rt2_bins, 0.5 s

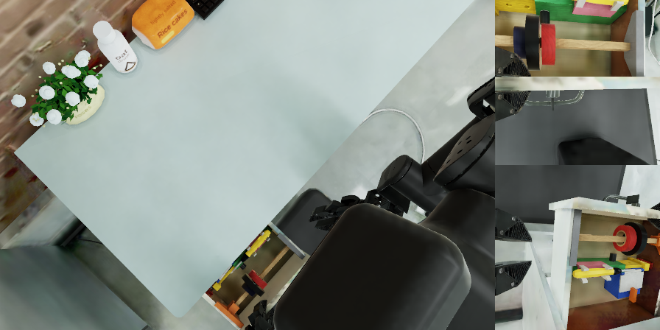R 79 -131 -109, 33 51 -79, 92 1 39, 25. L 11 145 -165, 15 -34 -93, -99 0 -16, 16. Camera 199 22 998, 11 -12 -99, -73 -69 0

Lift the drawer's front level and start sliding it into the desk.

0 128 128 128 128 128 128 193 155 128 158 128 157 128 255
